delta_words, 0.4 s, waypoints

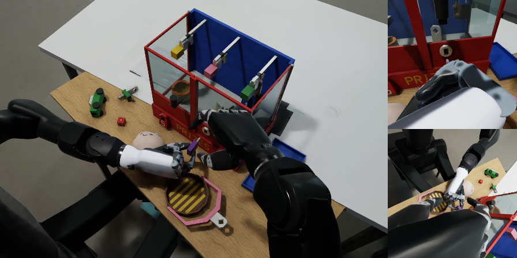R 7 512 300, -63 77 12, -23 -33 92, 45, tips -22 101 166, -25 164 181, -27 98 112, -47 103 114, -63 103 107. L -5 722 404, 70 37 61, 65 2 -76, 12, tips 47 115 157, 49 153 160, 42 111 102, 62 113 95, 78 117 89. Camera 821, 0 84 54, 100 0 0

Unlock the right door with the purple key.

R right 1 up 1 tipnear 1 open 5t500501500i500500500 L right 2 up 3 away 3 tipaway 0 close 12t500499500i500500500
